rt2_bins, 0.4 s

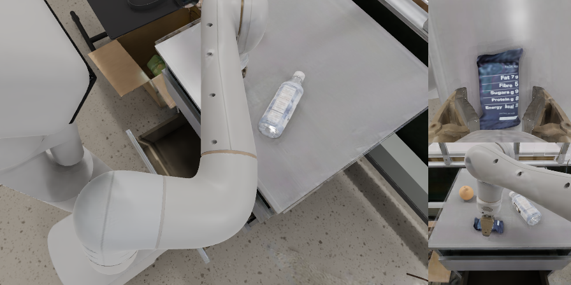R 459 31 15, 3 12 -99, 99 -16 1, 92. Camera 182 -310 685, 21 29 -93, 82 -58 0

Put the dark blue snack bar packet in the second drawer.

0 127 128 128 128 129 128 227
